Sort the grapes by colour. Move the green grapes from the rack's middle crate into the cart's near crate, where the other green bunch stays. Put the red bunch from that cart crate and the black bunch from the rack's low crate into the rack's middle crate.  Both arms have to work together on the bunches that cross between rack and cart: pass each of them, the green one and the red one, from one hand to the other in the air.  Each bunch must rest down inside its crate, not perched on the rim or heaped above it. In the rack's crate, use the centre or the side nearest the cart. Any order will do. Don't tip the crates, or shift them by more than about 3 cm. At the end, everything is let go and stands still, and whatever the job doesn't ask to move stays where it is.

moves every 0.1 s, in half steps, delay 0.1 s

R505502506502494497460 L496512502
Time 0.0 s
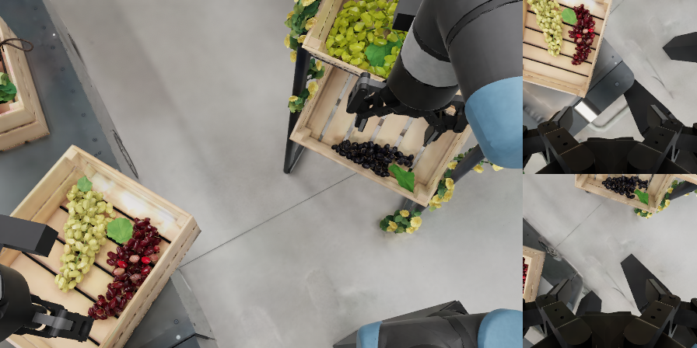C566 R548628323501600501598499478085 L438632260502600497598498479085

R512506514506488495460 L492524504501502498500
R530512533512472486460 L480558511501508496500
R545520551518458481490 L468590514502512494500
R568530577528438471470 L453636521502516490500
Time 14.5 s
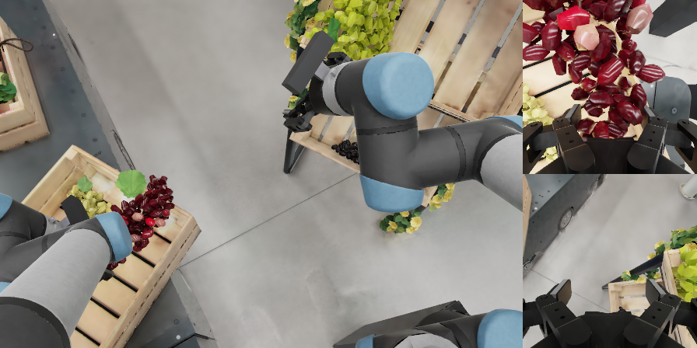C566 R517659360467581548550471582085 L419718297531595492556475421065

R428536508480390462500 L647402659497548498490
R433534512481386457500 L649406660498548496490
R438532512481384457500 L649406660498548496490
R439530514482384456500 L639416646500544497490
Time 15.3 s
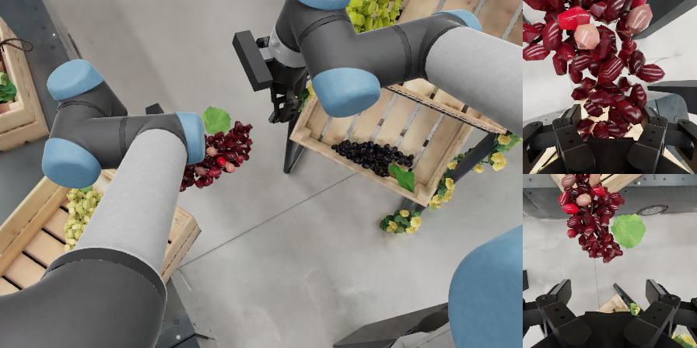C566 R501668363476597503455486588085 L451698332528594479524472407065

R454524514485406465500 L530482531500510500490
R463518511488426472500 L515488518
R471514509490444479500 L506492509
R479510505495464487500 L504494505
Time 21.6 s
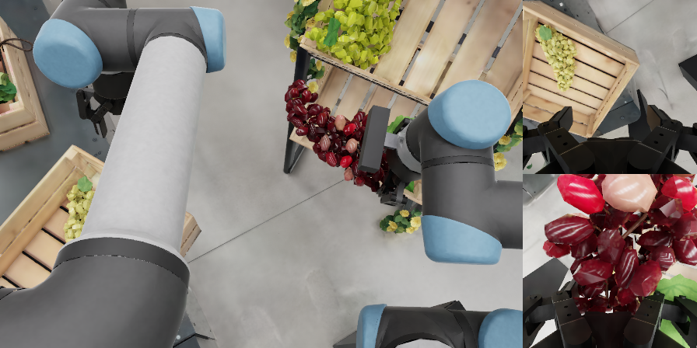C566 R558666325501598521529480594063 L439669343492594466600508500085

R631444631564602496490 L459474506483402556500
R617452667572594499490 L464478506484412550500
R607458692576588499490 L471484504487432540500
R601462705579584502490 L475490504491448530500
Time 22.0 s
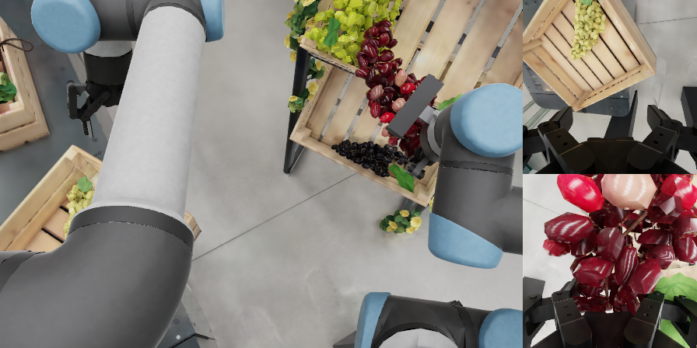C566 R575659338517590540563458565063 L435665343488588455587532538085

R595474710575582504490 L482494502493466520500
R587486714573580507490 L486500502496480512500
R569514702560572515490 L489502502498490506500
R552538690546564522490 L492504501498494503500
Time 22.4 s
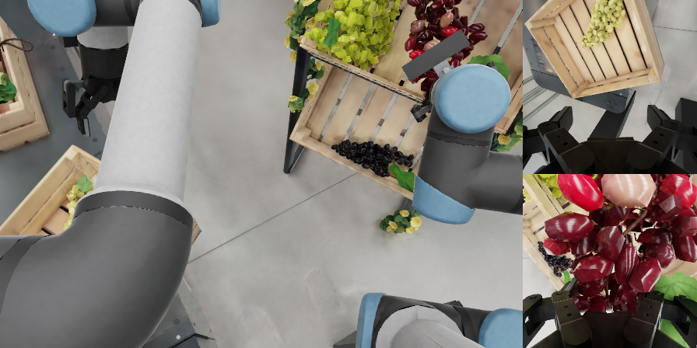C566 R586655363534575557580445524063 L433664344487586450576541551085

R529574664526550533490 L492504501
R511600645511538540490 L492506501
R500612619500528542490 L492506501
R494616603494520540490 L494504501
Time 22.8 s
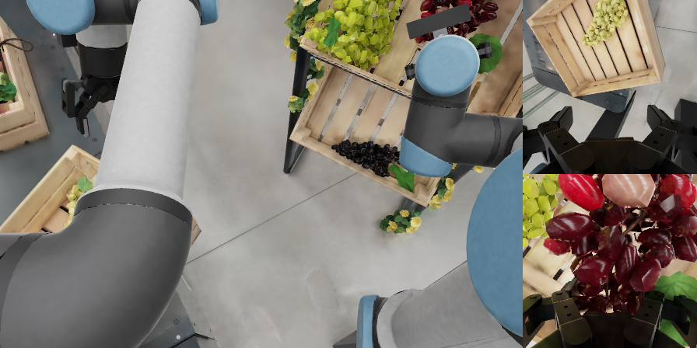C566 R590662384538571559589454498063 L432664344487585449575542552085

R499602582493514531490 L497502500
R506590565494510523490
R510572548495506514490
R514558539497504508490
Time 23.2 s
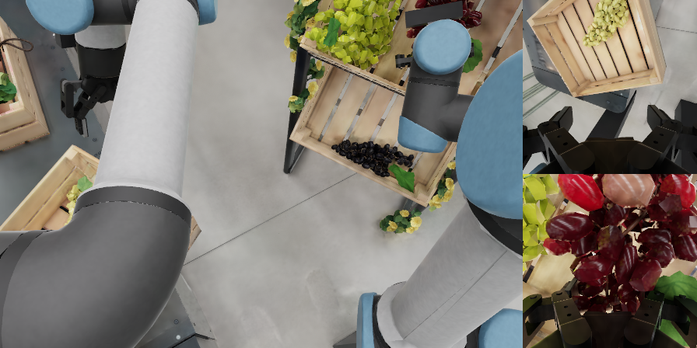C566 R590675394532577555594467493063 L432664344487585449574542552085

R513538526
R510524517
R509512511
R507506507
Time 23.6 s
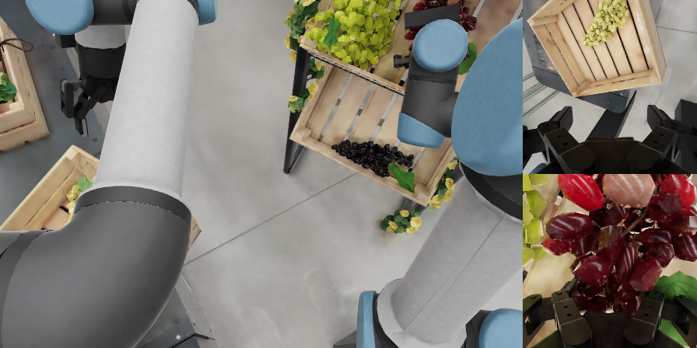C566 R591681398530579554595469492063 L432664344487585449574542552085

R507502505
R505500503
R505498503
hold
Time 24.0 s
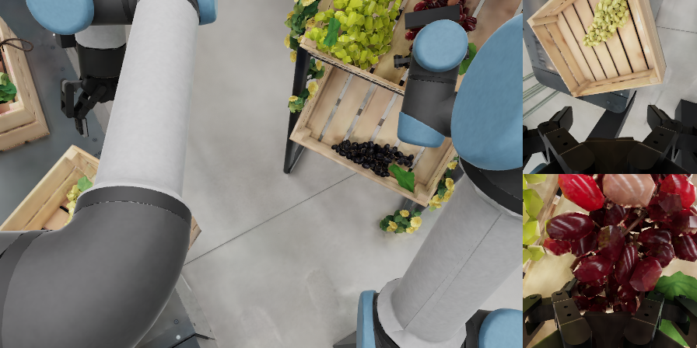C566 R591681398530579554595469492063 L432664344487585449574542552085

hold
hold
hold
hold
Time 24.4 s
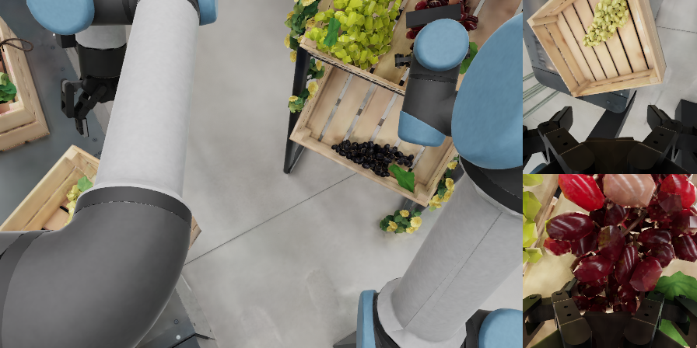C566 R592681399530579554595469492063 L432664344487585449574542552085

hold
R498500499500498500522
R498500499500498500522
R497500498500500500522
R498500496500500500522
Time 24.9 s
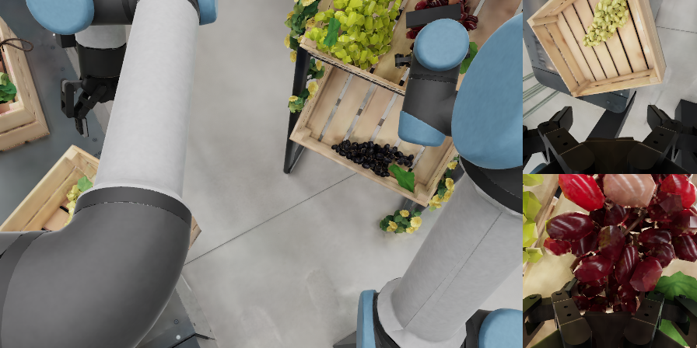C566 R591681399530579554595469492064 L432664344487585449574542552085

R495490489500500500521
R491478484500500500506
R478450465503502502500
R467424450505502503500
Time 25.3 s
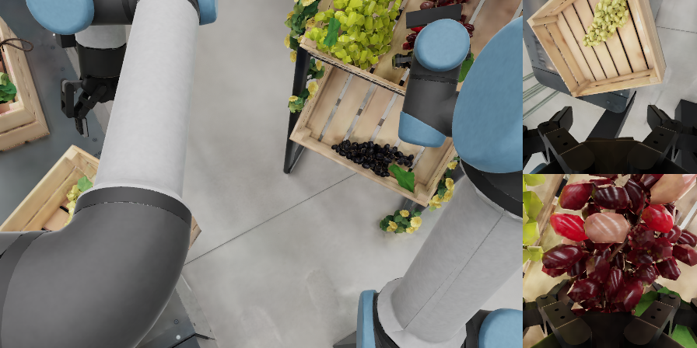C566 R591680398530579554595469492085 L432664344487585449574542552085

R443398431521512515500
R424378417535520527500
R403362405555532541500
R387352396571540552500
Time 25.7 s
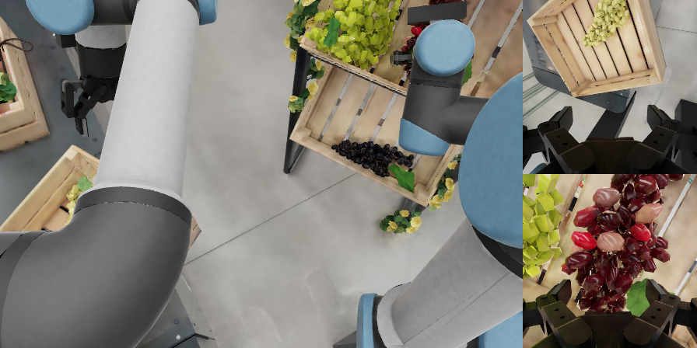C566 R585669390529576558596475486085 L432664344487585449574542552085

R369348398581546559500
R356348402586548562500
R334368433579544558500
R317388462571538552500
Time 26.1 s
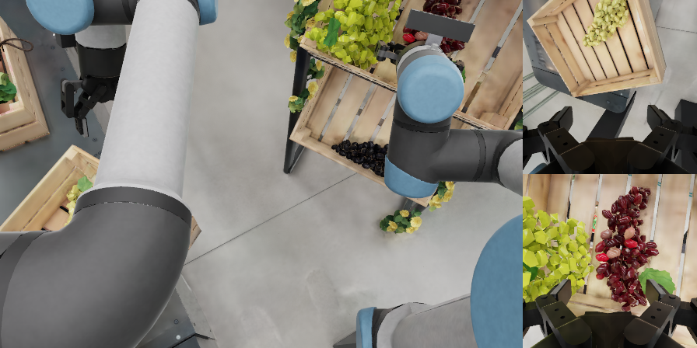C566 R570651379526561575594504465085 L432664344487585449574542552085

R319422498554528538500
R325450524539520528500
R358472532526514518500
R389486532516508511500
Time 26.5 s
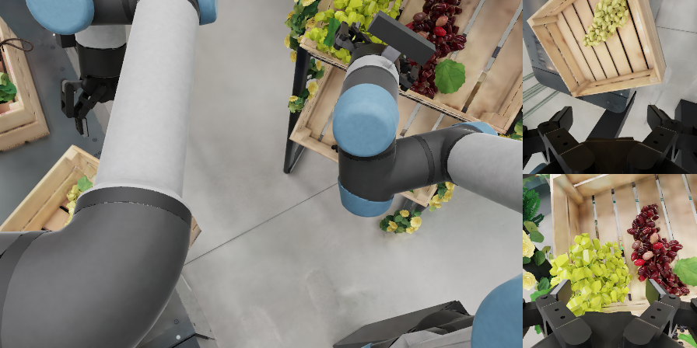C566 R547640378527544585585531457085 L432664344487585449574542552085

R428492523510506507500
R455496515505502503500
R477498508
R487500505
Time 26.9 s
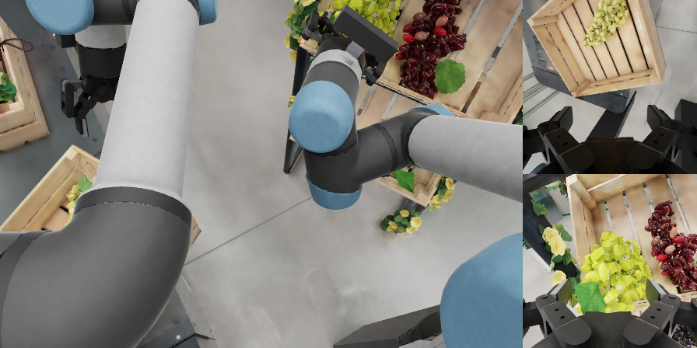C566 R539639380528542586583534456085 L432664344487585449574542552085

R493502503
R496502502
hold
hold
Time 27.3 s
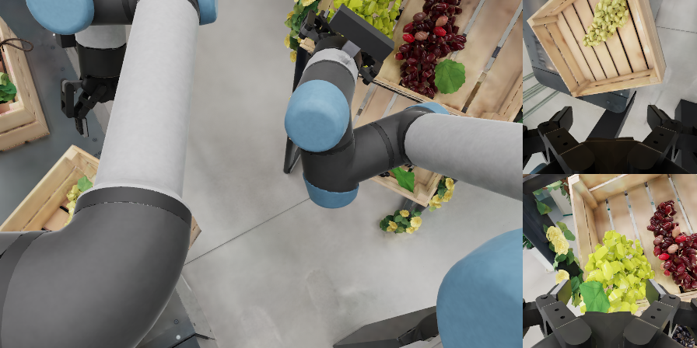C566 R538639381528542587583535457085 L432664344487585449574542552085

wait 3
R501504508
R504508515
R510518539
R516528558498502499500
R521532568
R523534572
